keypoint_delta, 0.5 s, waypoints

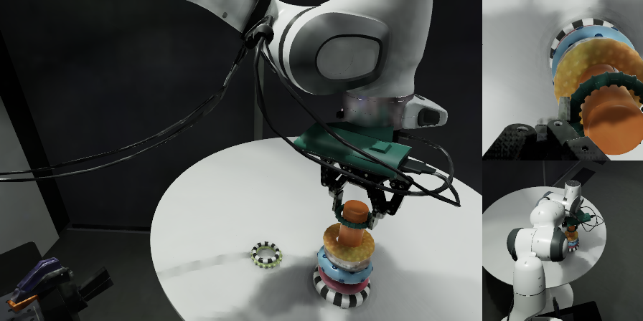R 183 326 395, 0 100 0, -70 0 71, 60. Camera 500, -1 48 88, 100 3 0

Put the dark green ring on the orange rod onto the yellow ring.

R501527499489499513514500489
